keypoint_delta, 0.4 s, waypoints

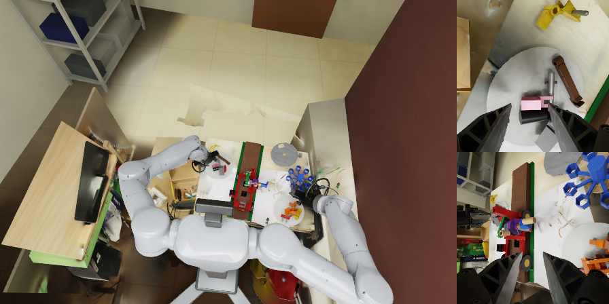R 318 1156 408, -49 73 48, 76 62 -18, 23. L -61 1314 635, 29 95 13, 89 -32 34, 42. Camera 1355, 2 88 48, 100 -2 0

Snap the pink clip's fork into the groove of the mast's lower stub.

R500500500496497501503503499 L506515501504499501496502498
